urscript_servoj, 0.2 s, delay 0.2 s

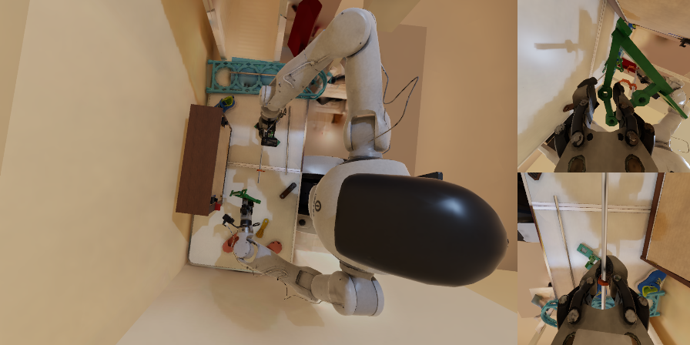R joints 60 -37 -90 -115 -39 -29 1, 324 -280 205, 7 41 -91, 100 2 9, 7. L joints 72 -69 -66 -80 -8 13 -64, 373 49 130, 10 -89 -44, 30 -40 87, 27. Camera 323 -55 1189, 1 -4 -100, -99 -12 0
servoj([1.0490, -0.6484, -1.5740, -2.0060, -0.6822, -0.5054, 0.0203]) # right
rq_move(241) # right
servoj([1.2564, -1.1960, -1.1602, -1.3952, -0.1418, 0.2339, -1.1205]) # left
rq_move(198) # left

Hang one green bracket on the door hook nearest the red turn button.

rq_move(255) # right
servoj([1.3042, -1.2332, -1.2681, -1.4590, -0.2833, 0.4945, -1.1005]) # left
rq_move(244) # left
